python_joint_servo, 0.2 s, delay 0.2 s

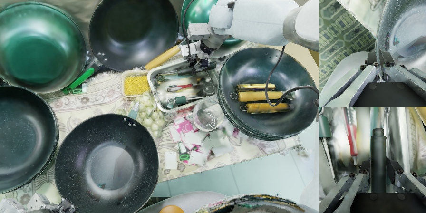R joints -134 -63 54 64 72 -5 -45, 579 -250 33, 4 24 -97, 98 -18 -1, 27. L joints 149 -8 -92 -140 -153 6 -57, 236 265 82, 15 -17 -97, 58 -78 23, 7. Camera 140 34 939, 35 -12 -93, -33 -94 0
right.servo_j([-2.338, -1.103, 0.950, 1.124, 1.257, -0.095, -0.781])
right.gripper.move(0.027)
left.servo_j([2.606, -0.137, -1.603, -2.436, -2.672, 0.096, -1.000])
left.gripper.move(0.007)

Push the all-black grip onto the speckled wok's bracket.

right.servo_j([-2.323, -1.100, 0.949, 1.131, 1.255, -0.095, -0.790])
right.gripper.move(0.000)
left.gripper.move(0.000)
